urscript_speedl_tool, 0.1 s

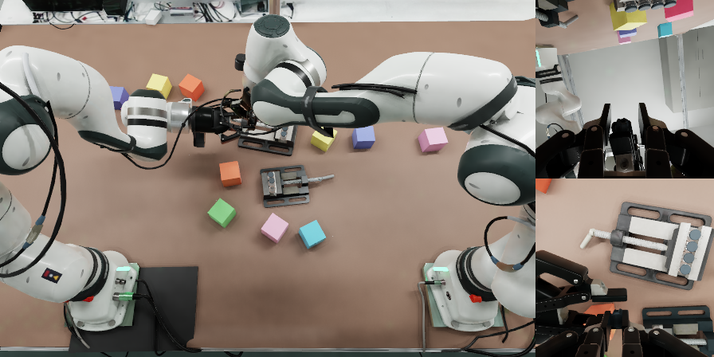R -56 825 497, -17 99 0, 99 17 2, 15. L -60 849 504, 98 17 2, 1 -17 99, 31. Camera 1035, -1 93 36, 100 1 0

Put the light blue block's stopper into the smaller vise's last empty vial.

speedl(in_tool([0.000, 0.000, 0.000, 0.00, 0.00, 0.00]), a=5) # right
rq_move(211) # right
speedl(in_tool([-0.002, 0.001, -0.069, 0.00, 0.00, 0.00]), a=5) # left
rq_move(166) # left
